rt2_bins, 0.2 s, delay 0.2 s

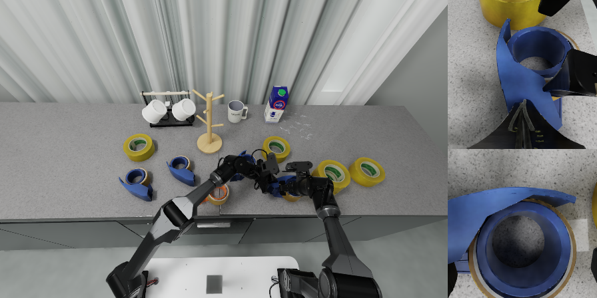R 314 -328 67, 39 -12 -91, -3 -99 12, 100. L 344 -244 72, 1 -79 -61, -100 -3 2, 0. Camera 0 1 783, 57 -5 -82, -2 -100 4

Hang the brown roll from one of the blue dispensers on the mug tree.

0 129 128 123 128 128 128 0 128 128 128 128 128 128 255
